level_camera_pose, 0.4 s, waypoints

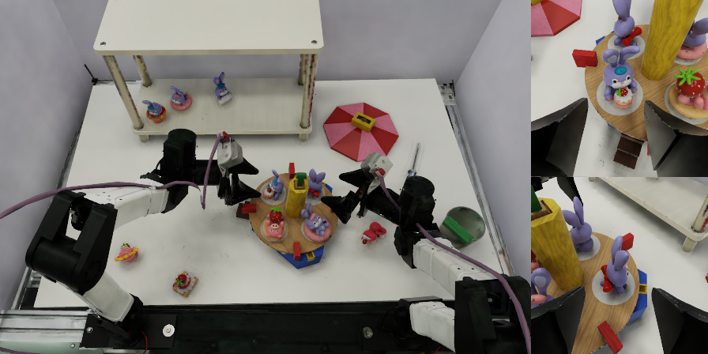R 155 801 467, -79 12 60, 60 1 80, 69. L -33 806 489, 97 21 13, 13 1 -99, 59. Camera 942, -1 85 53, 100 1 0
R539700367421512560560501580069 L492701372597521513513501401059

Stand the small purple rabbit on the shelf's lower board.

R527708374414513549550503587070 L492701372597521513513501401060
